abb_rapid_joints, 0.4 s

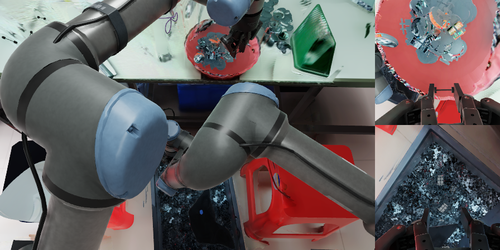R joints -32 -172 -80 -18 90 11, 451 84 302, 0 -1 -100, 72 -69 1, 46. L joints -120 -138 -54 -77 90 -67, 630 -128 819, 1 0 -100, 59 -80 1, 29. Camera 77 1 1463, 42 2 -91, 3 -100 -1
T_ROB_R: MoveAbsJ [-31.7,-171.8,-80.5,-17.8,90.1,11.1], vmax, fine, tool0;
T_ROB_R: g_MoveTo 46.1;
T_ROB_L: MoveAbsJ [-119.6,-138.2,-54.2,-77.4,90.4,-67.0], vmax, fine, tool0;
T_ROB_L: g_MoveTo 29.5;

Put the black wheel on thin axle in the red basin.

T_ROB_R: MoveAbsJ [-31.9,-190.1,-61.3,-18.7,90.1,10.8], vmax, fine, tool0;
T_ROB_R: g_MoveTo 46.0;
T_ROB_L: MoveAbsJ [-119.8,-139.0,-54.5,-76.5,90.4,-67.2], vmax, fine, tool0;
T_ROB_L: g_MoveTo 0.4;
